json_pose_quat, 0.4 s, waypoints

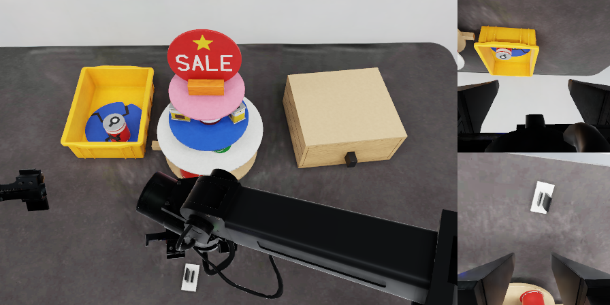R 192 53 111, 13 13 -98, -11 99 12, 39. L 257 340 233, 70 6 -71, -9 100 0, 84. Camera 6 -3 734, 51 0 -86, -1 -100 -1
{"right": {"position": [0.192, 0.053, 0.111], "rotation": [0.070, -0.052, 0.994, 0.063], "gripper": 0.039}, "left": {"position": [0.257, 0.340, 0.233], "rotation": [0.381, -0.040, 0.924, 0.017], "gripper": 0.084}}

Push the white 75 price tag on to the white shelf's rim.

{"right": {"position": [0.147, 0.083, 0.063], "rotation": [0.257, 0.072, 0.964, -0.016]}, "left": {"rotation": [0.381, -0.039, 0.923, 0.016]}}
